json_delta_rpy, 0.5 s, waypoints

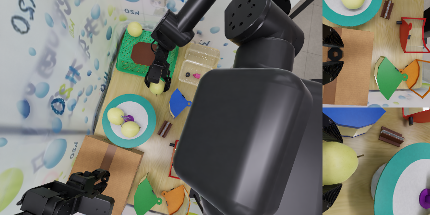R 237 -206 121, 1 45 -89, 100 -4 0, 76. L 315 225 335, -21 -1 -98, -2 100 0, 25. Camera 156 19 973, 4 -15 -99, -97 -25 0

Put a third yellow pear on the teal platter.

{"right": {"position": {"x": 43.0, "y": 103.4, "z": 95.7}, "rotation": {"roll": 5.6, "pitch": -0.4, "yaw": 1.1}, "grip": 0.66}, "left": {"position": {"x": 0.1, "y": 0.1, "z": 0.1}, "rotation": {"roll": 0.1, "pitch": 0.0, "yaw": -0.1}, "grip": 0.00}}
